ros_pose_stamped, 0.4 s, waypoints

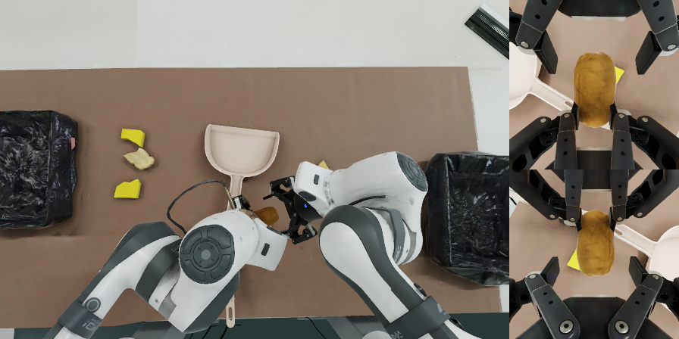R 453 -46 180, -21 57 -80, 94 33 -1, 88. L 439 0 178, 7 -19 -98, -94 -35 0, 35. Camera 465 15 866, 15 -3 -99, -2 -100 3
right_pose: {position: {x: 0.4528, y: -0.0456, z: 0.1804}, orientation: {x: -0.548, y: -0.774, z: -0.181, w: 0.262}}
right_gripper: {position: 0.0876}
left_pose: {position: {x: 0.4390, y: -0.0004, z: 0.1778}, orientation: {x: 0.816, y: -0.568, z: 0.083, w: 0.058}}
left_gripper: {position: 0.0354}

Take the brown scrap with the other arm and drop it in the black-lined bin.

right_pose: {position: {x: 0.4545, y: -0.0360, z: 0.1750}, orientation: {x: -0.542, y: -0.774, z: -0.187, w: 0.270}}
left_pose: {position: {x: 0.4390, y: -0.0004, z: 0.1779}, orientation: {x: 0.816, y: -0.568, z: 0.083, w: 0.059}}
left_gripper: {position: 0.0000}
